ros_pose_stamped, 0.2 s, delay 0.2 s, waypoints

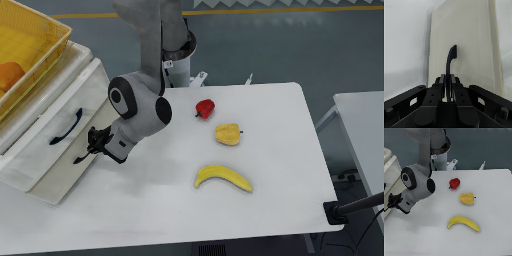R 576 -281 105, -2 -77 -64, -38 -59 71, 8. Camera 931 7 862, -47 5 -88, 9 100 1
pose: {position: {x: 0.5758, y: -0.2810, z: 0.1051}, orientation: {x: 0.887, y: -0.179, z: 0.076, w: 0.418}}
gripper: {position: 0.0082}

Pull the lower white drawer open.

pose: {position: {x: 0.5897, y: -0.2606, z: 0.1078}, orientation: {x: 0.886, y: -0.175, z: 0.074, w: 0.424}}
gripper: {position: 0.0002}
